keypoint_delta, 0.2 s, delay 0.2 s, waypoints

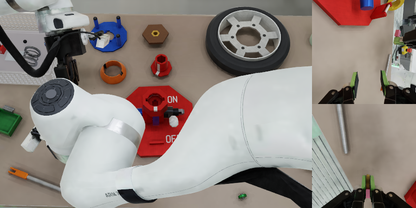R -155 812 250, 0 100 -5, 40 4 92, 6. L -212 784 434, 16 67 -73, 4 -74 -67, 43. Camera 861, -1 88 47, 100 1 0

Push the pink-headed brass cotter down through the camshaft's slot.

R510422542506491463513495443 L500500500500497497500503503
